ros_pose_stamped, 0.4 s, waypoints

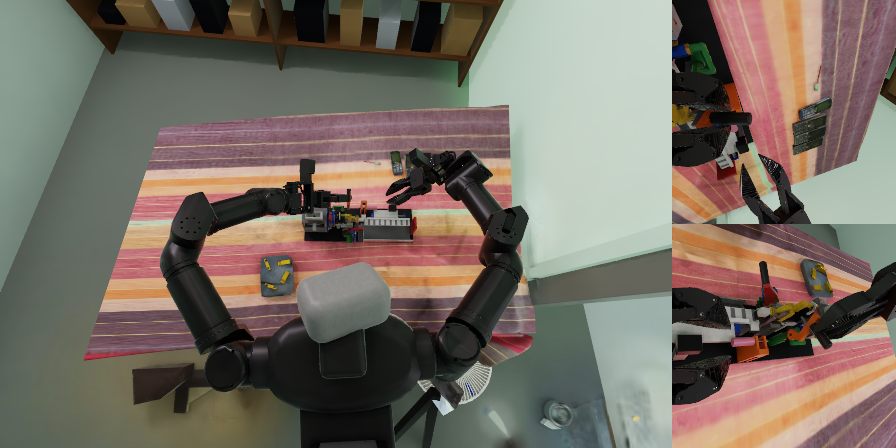R 507 -203 158, -13 72 -68, 96 -7 -26, 31. L 507 -49 185, 26 -73 -64, -36 -68 63, 15. Camera 66 0 1286, 30 0 -96, -5 -100 -2
right_pose: {position: {x: 0.5069, y: -0.2025, z: 0.1585}, orientation: {x: -0.704, y: -0.589, z: -0.197, w: 0.346}}
right_gripper: {position: 0.0308}
left_pose: {position: {x: 0.5073, y: -0.0491, z: 0.1845}, orientation: {x: 0.897, y: -0.120, z: 0.194, w: 0.379}}
left_gripper: {position: 0.0149}

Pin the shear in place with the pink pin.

right_pose: {position: {x: 0.4950, y: -0.1423, z: 0.0973}, orientation: {x: -0.701, y: -0.588, z: -0.200, w: 0.350}}
right_gripper: {position: 0.0320}
left_gripper: {position: 0.0000}
